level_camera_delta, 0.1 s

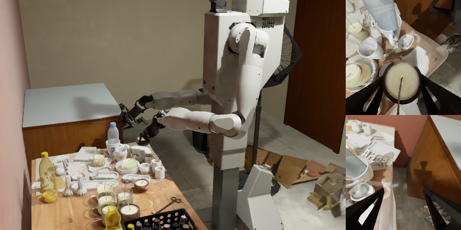R -321 827 2089, -74 65 -14, -31 -15 94, 89. L -170 851 1902, -58 78 23, 38 0 92, 73. Base. Camera 958, 0 34 94, 100 0 0

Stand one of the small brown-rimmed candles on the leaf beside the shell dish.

R500500500500500500499 L486498522501501501459 B500500500
